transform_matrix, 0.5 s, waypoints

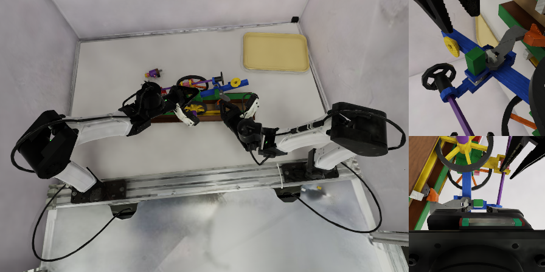R 242 -91 163, 91 37 -18, 3 38 93, 29. L 288 9 187, 44 -85 -28, 9 35 -93, 20. Camera -145 5 885, 36 -2 -93, -9 -100 -2
right matrix: -0.412 0.031 0.911 0.242 0.849 0.376 0.371 -0.091 -0.331 0.926 -0.181 0.163; gripper: 0.029
left matrix: -0.891 0.091 0.445 0.288 -0.389 0.349 -0.852 0.009 -0.233 -0.933 -0.275 0.187; gripper: 0.020

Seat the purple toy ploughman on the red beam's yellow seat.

right matrix: -0.446 -0.014 0.895 0.249 0.776 0.492 0.394 -0.093 -0.446 0.870 -0.209 0.185; gripper: 0.028
left matrix: -0.888 0.080 0.453 0.287 -0.405 0.328 -0.853 0.015 -0.216 -0.941 -0.259 0.209
